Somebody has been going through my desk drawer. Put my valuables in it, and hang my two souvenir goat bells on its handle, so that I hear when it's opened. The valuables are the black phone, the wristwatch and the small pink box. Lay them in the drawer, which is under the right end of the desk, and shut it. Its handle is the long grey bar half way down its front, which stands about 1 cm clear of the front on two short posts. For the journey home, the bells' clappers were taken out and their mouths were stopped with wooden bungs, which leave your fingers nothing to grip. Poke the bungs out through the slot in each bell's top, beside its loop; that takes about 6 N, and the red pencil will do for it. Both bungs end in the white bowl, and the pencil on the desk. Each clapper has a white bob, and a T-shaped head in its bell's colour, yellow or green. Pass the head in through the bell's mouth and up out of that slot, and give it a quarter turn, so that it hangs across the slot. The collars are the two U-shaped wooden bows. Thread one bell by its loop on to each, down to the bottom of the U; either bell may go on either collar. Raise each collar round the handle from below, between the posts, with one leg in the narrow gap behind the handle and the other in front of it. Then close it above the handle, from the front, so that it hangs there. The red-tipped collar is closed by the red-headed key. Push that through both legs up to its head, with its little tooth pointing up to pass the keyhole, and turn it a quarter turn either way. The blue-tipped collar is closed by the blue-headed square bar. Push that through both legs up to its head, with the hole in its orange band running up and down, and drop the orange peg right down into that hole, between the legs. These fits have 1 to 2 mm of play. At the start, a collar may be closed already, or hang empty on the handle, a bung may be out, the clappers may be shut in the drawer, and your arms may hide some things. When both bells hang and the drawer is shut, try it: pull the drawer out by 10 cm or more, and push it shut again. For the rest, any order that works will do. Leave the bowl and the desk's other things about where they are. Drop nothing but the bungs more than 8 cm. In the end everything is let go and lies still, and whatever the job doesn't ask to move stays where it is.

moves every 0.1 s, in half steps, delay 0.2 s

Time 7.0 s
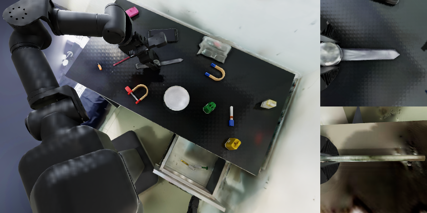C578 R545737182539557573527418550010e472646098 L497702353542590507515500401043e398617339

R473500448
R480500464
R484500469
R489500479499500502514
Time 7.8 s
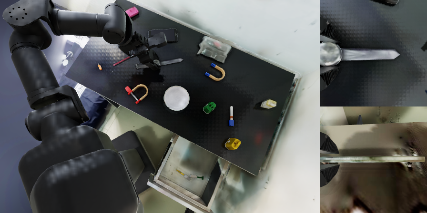C578 R539737168538557572528418550019e468639096 L497702353542590507515500401043e398617339

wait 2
R491490488
R485480474
R479468461
R476462455
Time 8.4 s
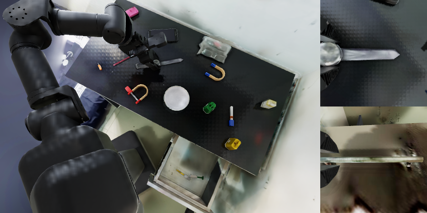C578 R537735166538557573528418550020e466636096 L497702353542590507515500401043e398617339

R478464456
R489480477
R490484482
R488480481
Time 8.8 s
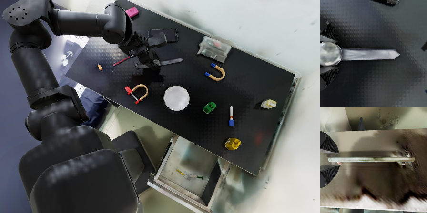C578 R533729158538557572528418550020e462629095 L497702353542590507515500401043e398617339

R488480478
R492482483
R494486487
R495490490
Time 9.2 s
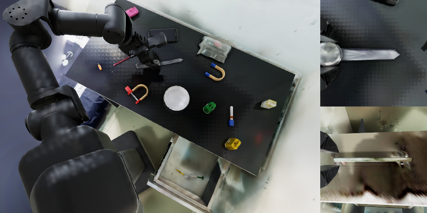C578 R531726154538557572528418550020e460625096 L497702353542590507515500401043e398617339

R494492491
R495492492
R495492492
R495490492
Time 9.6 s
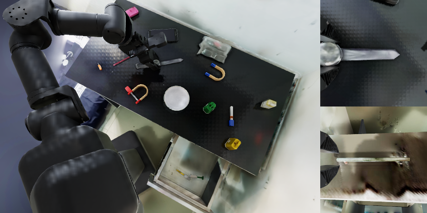C578 R530724152538557573528418550020e459623096 L497702353542590507515500401043e398617339

R496492495
R498496499
hold
hold
